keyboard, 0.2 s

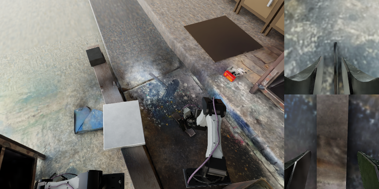R 301 1172 517, -39 74 55, 82 1 57, 76. L -583 1247 130, -70 45 55, 63 3 78, 29. Camera 1266, -2 83 56, 100 2 0

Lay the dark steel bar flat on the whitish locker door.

R> d1 x1 L> w1 x1
